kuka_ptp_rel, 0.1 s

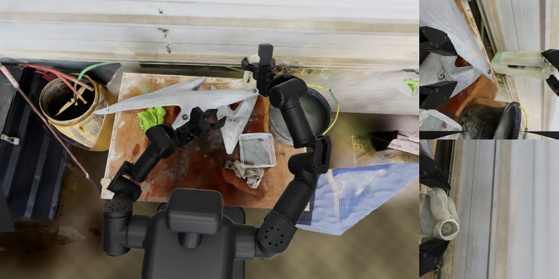R joints -77 -37 55 -71 -86 49 -29, 759 -213 284, 80 12 -59, 15 -99 0, 86. L joints -28 19 -31 -115 47 61 12, 528 -70 152, 63 -59 -50, -64 -76 10, 49. Camera 61 -46 1273, 29 1 -96, 7 -100 1

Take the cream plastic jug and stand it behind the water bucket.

R: PTP_REL {A1 -0.27, A2 -0.69, A3 -0.02, A4 2.22, A5 0.95, A6 -0.60, A7 1.29}
R: GRIP(54.7)
L: PTP_REL {A1 0.21, A2 -3.08, A3 -0.35, A4 0.97, A5 0.26, A6 1.54, A7 2.80}
L: GRIP(19.3)
